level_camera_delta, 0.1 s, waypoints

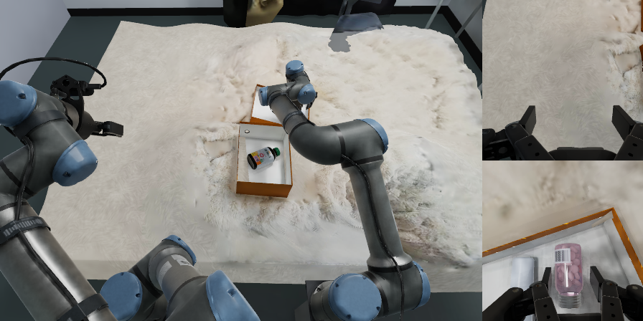R 260 1051 955, 18 98 -3, -45 5 -89, 48. L -387 586 486, 0 87 50, 100 0 -1, 87. Camera 1022, -2 83 56, 100 2 0

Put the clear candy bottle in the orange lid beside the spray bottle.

R496411484500500500501
